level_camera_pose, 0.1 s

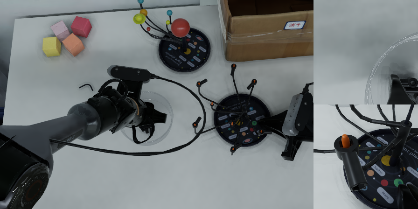R 144 868 332, -79 52 33, 38 0 92, 0. L -130 859 363, 7 94 34, 98 0 -22, 28. Camera 884, -10 91 41, 99 11 0
R536717333421552533538500592000 L468715341507594534598500478028

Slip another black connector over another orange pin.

R536718332422554532538501592000 L468716341507594534597501478028
